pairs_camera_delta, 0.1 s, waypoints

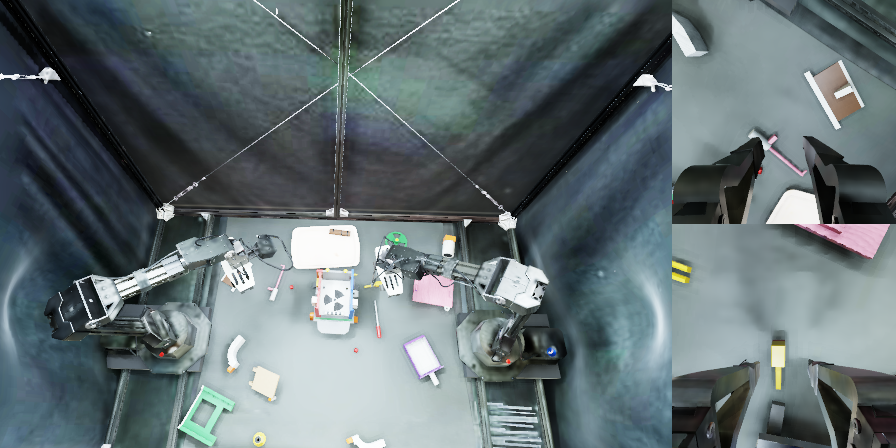R 144 180 1255, -2 44 90, 20 88 -43, 40. L -273 152 1130, -3 44 90, -48 -79 37, 30. Camera 1254, 2 -44 -90

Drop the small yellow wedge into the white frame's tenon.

R: position x=-1 y=-2 z=+3 rotation rx=-0.1 ry=+0.5 rz=+0.4 grip=+1 | L: position x=+2 y=-2 z=-1 rotation rx=+0.2 ry=+0.4 rz=-0.3 grip=+1
